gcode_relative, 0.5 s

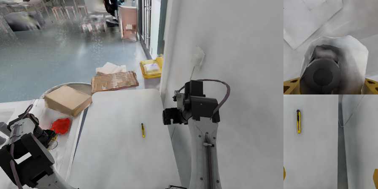R 270 -238 321, 47 0 -88, -1 -100 -1, 94. L 294 449 99, 2 7 -100, 97 -25 1, 53. Camera -57 -57 815, 70 -4 -71, -7 -100 -1

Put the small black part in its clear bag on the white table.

T1 G91 G1 X0.0 Y0.0 Z0.0 A0.0 B0.0 C0.0 S94.0
T2 G91 G1 X74.1 Y-127.9 Z-4.3 A2.4 B-1.2 C-30.7 S49.1
